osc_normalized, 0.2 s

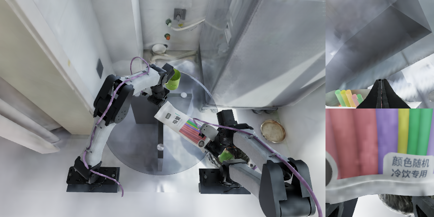R 146 -247 21, 10 10 -99, 79 -62 1, 71. L 355 5 18, -6 -9 -99, 81 -59 0, 0. Camera -97 2 859, 45 -1 -89, 1 -100 2

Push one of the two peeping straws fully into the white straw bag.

[0.000, 0.000, 0.000, 0.000, 0.000, 0.000, -0.57, 0.053, 0.128, 0.094, 0.010, 0.016, 0.012, 1.00]
